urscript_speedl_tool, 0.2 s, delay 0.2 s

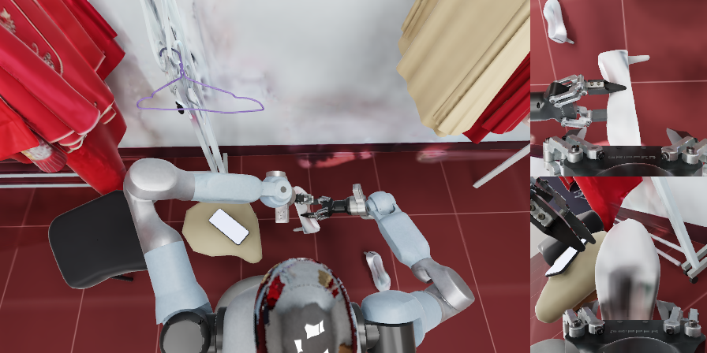R 157 1182 361, -91 41 6, 29 51 81, 76. L 124 1104 366, 32 92 20, -95 31 9, 103. Camera 1631, 0 92 39, 100 0 0

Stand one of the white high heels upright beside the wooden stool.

speedl(in_tool([-0.044, 0.043, 0.025, -0.31, -0.01, 0.60]), a=5) # right
rq_move(168) # right
speedl(in_tool([0.000, 0.003, 0.001, 0.00, 0.00, 0.00]), a=5) # left
rq_move(0) # left
